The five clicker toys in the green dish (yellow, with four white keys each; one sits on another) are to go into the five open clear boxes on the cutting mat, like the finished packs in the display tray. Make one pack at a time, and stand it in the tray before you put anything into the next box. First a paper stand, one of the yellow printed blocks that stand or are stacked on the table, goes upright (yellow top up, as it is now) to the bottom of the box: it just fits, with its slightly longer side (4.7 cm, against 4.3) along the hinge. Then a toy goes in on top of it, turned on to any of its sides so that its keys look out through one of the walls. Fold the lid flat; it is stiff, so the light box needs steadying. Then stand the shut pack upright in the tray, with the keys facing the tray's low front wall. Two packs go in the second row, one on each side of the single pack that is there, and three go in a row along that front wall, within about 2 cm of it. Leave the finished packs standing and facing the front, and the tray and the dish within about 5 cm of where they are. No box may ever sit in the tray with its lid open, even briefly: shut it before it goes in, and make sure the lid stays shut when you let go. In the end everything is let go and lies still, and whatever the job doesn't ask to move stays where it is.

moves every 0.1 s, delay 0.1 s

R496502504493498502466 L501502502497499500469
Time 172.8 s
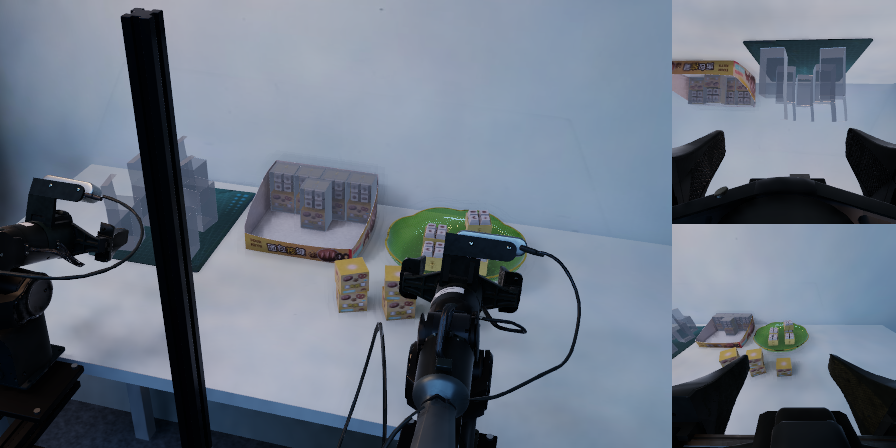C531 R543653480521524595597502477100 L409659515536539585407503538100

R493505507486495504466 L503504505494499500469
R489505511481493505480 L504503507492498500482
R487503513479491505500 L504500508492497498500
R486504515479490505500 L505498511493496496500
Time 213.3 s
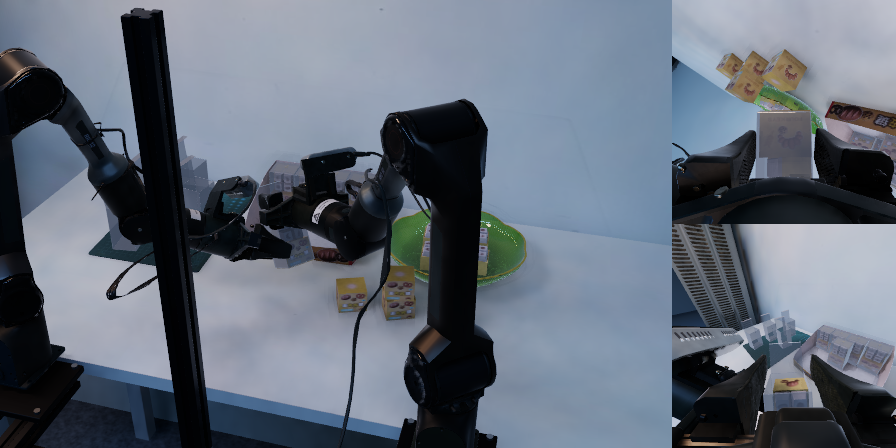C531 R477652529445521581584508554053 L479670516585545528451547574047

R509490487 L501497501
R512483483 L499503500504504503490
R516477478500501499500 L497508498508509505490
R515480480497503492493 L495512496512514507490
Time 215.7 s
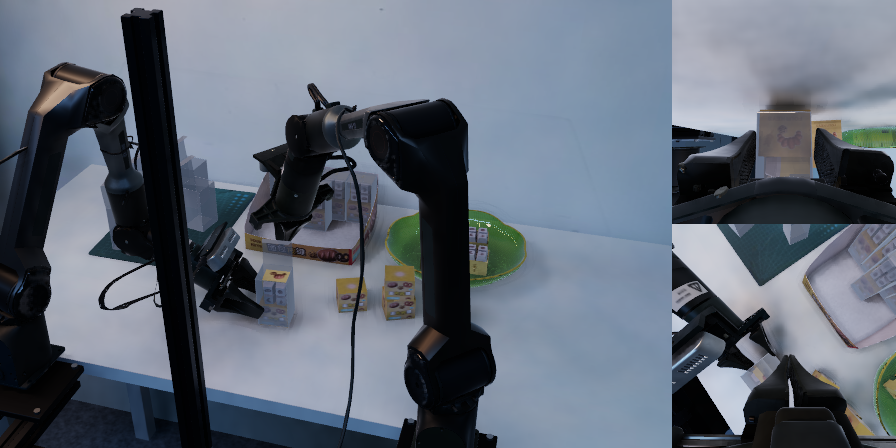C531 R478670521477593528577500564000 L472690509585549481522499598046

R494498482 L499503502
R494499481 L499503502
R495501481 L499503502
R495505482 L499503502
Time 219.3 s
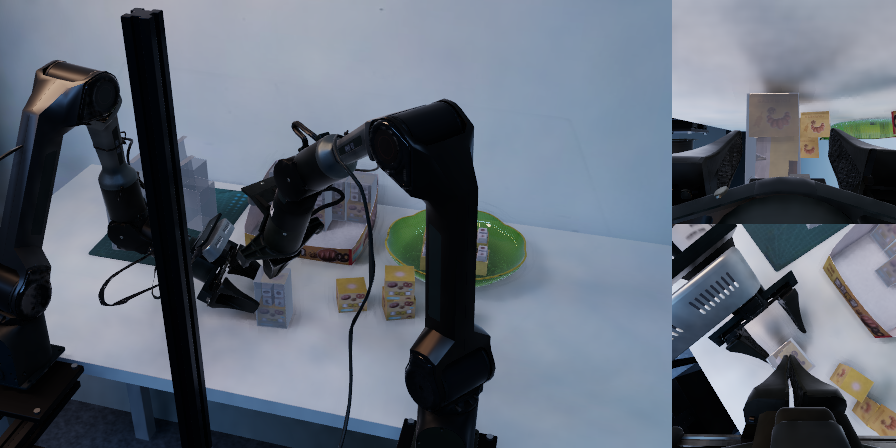C531 R474677509475591532577499564000 L469687512587546484519499598071

R503485499499502499540 L463496502495492505500
R502480502500504500540 L467501504493485505500
R501476505501506502540 L471504506493480505500
R501474508502507502537 L472506509493477504500
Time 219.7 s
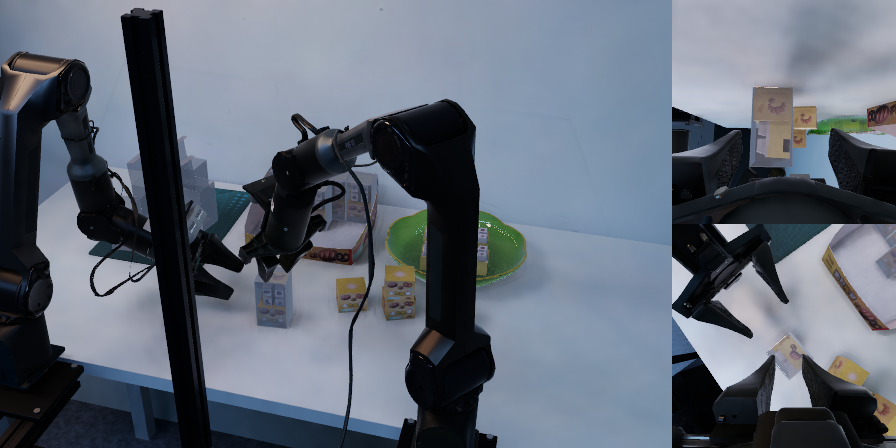C531 R476675508478593528579500562039 L459683515588547490510502600071

R503479508502508501524 L472506511494476504500
R504484507502510501509 L472506511494476505500
R504488507501511501500 L471506511495477505500
R504488507501511501500 L470507511495477505500
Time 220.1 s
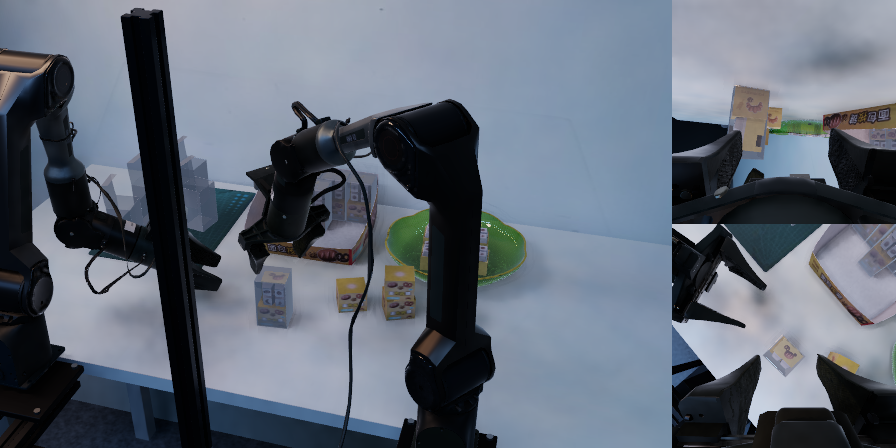C531 R477671510481593530584499554069 L452682519587548511483508598071

R503489507501511501500 L468508512496476506500
R504491507501512501500 L468508512496476506500
R504492507501512501500 L466508512496476506500
R504493507501512501500 L465509511496476506500
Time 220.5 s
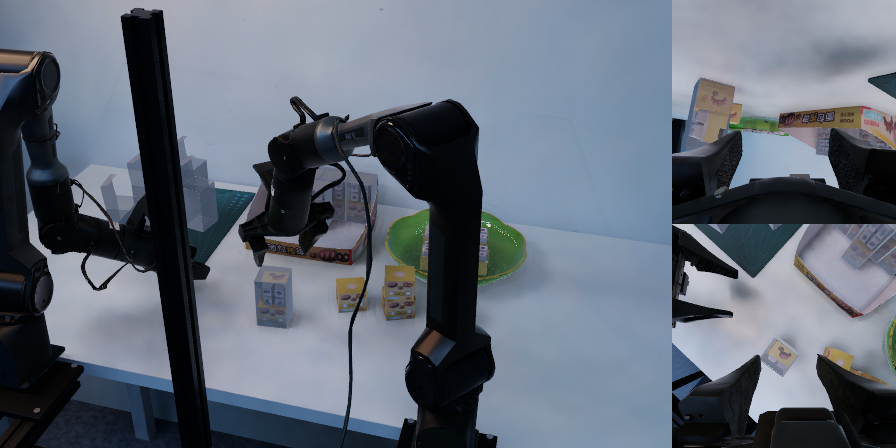C531 R479669512485593532590500543069 L444681525581549533457511590071

R503493507501511501500 L464509511496476506500
R503494506502511500500 L463509511497476506500
R503494506502512500500 L462509512497476506500
R503494505502512500500 L461510512497476505500
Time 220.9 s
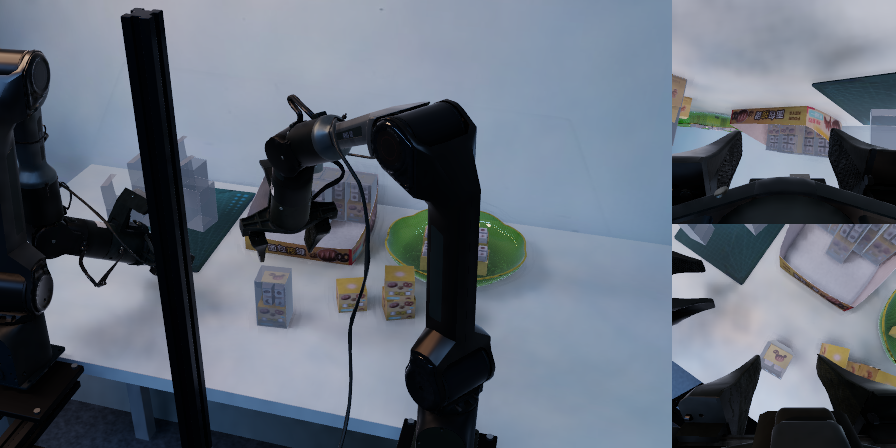C531 R480669513490593534595499531069 L434680531568551553434510575071

R502494504502515501500 L460509513497476505500
R501495502503519501500 L460508513498477505500
R498497497504521501500 L460507514498476504500
R496498493506522501500 L460507513498477504500
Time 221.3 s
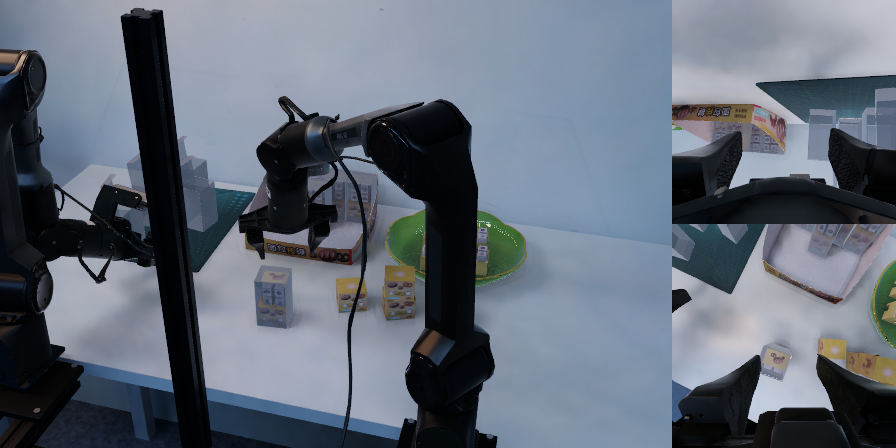C531 R481669513496593537599499514069 L423680539550551570417507555071

R496498495505516500500 L471508506498484503500
R496500492505513500500 L475508504498487503500
R496502489504511500500 L477509503498488503500
R495502488504510500500 L477511503497488504500
